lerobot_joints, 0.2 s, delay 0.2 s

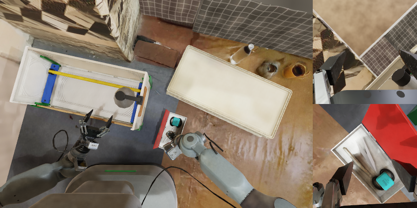R joints -64 20 -20 112 -31 -1 -48, 187 -261 133, -3 22 -97, 82 57 10, 67. L joints 68 -38 36 -109 30 -10 -55, 327 37 415, 79 -55 27, -26 -70 -67, 89. Camera 303 -199 1137, 9 2 -100, 0 -100 -2
{"right_j1.pos": -64.4, "right_j2.pos": 20.1, "right_j3.pos": -20.4, "right_j4.pos": 111.9, "right_j5.pos": -30.6, "right_j6.pos": -1.4, "right_j7.pos": -48.0, "right_grip.pos": 67, "left_j1.pos": 68.0, "left_j2.pos": -38.2, "left_j3.pos": 36.0, "left_j4.pos": -108.6, "left_j5.pos": 29.6, "left_j6.pos": -9.9, "left_j7.pos": -55.2, "left_grip.pos": 87}

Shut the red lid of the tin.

{"right_j1.pos": -66.9, "right_j2.pos": 17.4, "right_j3.pos": -15.5, "right_j4.pos": 112.9, "right_j5.pos": -14.9, "right_j6.pos": -7.5, "right_j7.pos": -43.9, "right_grip.pos": 67, "left_j1.pos": 68.0, "left_j2.pos": -38.2, "left_j3.pos": 36.0, "left_j4.pos": -108.6, "left_j5.pos": 29.6, "left_j6.pos": -9.9, "left_j7.pos": -55.2, "left_grip.pos": 87}
